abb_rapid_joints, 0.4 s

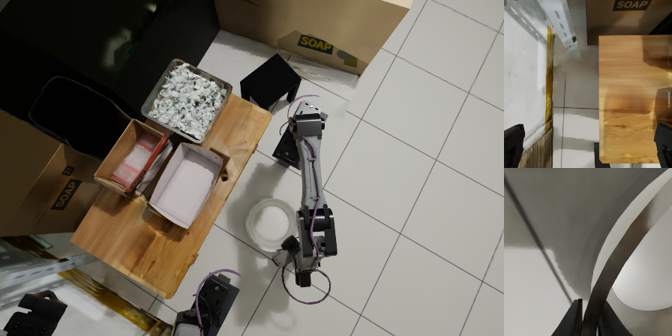R joints 123 189 120 -31 6 54, -191 25 63, 19 -8 -98, 92 -34 20, 10. L joints 13 75 91 -79 6 12, 277 358 714, 48 0 -88, 0 -100 0, 90. Camera 5 -1 1260, 8 -16 -98, -88 -47 0
T_ROB_R: MoveAbsJ [122.6,188.7,120.0,-31.2,6.5,53.6], vmax, fine, tool0;
T_ROB_R: g_MoveTo 9.7;
T_ROB_L: MoveAbsJ [13.5,74.6,91.0,-78.6,6.3,11.8], vmax, fine, tool0;
T_ROB_L: g_MoveTo 89.6;

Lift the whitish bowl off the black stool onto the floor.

T_ROB_R: MoveAbsJ [123.2,189.1,120.3,-30.1,6.0,53.7], vmax, fine, tool0;
T_ROB_R: g_MoveTo 0.0;
